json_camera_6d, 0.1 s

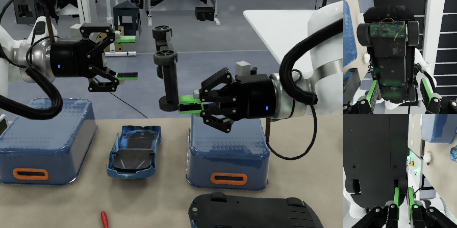R 28 -18 652, -100 8 3, 8 86 50, 17. L -75 -115 698, 100 -1 2, 0 -86 -52, 76. Camera 571, 0 -86 -52
{"right": {"position": [0.028, -0.018, 0.652], "rotation": [-0.017, -0.500, 0.866, 0.081, 0.863, 0.499], "gripper": 0.017}, "left": {"position": [-0.075, -0.115, 0.698], "rotation": [-0.023, -0.516, 0.856, -0.004, -0.856, -0.516], "gripper": 0.076}}

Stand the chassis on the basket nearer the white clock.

{"right": {"position": [0.029, -0.022, 0.648], "rotation": [-0.015, -0.507, 0.862, 0.044, 0.861, 0.507], "gripper": 0.000}, "left": {"position": [-0.066, -0.116, 0.698], "rotation": [-0.026, -0.511, 0.859, -0.005, -0.859, -0.512], "gripper": 0.076}}
